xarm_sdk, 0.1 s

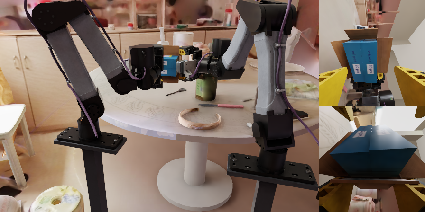R 355 66 184, 26 96 -5, 1 5 100, 72. L 260 122 199, 99 10 2, -2 -1 100, 93. Camera -597 -137 430, 88 26 -41, 28 -96 0
right.set_servo_cartesian([354.9, 66.3, 183.9, 92.6, 0.2, 164.6])
right.set_gripper_position(662)
left.set_servo_cartesian([259.7, 121.8, 198.5, 88.9, -0.3, 95.7])
left.set_gripper_position(846)

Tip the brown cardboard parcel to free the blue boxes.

right.set_servo_cartesian([353.9, 65.2, 207.1, 90.3, 1.1, 163.1])
right.set_gripper_position(305)
left.set_servo_cartesian([262.1, 113.4, 202.6, 88.2, 0.2, 94.0])
left.set_gripper_position(850)
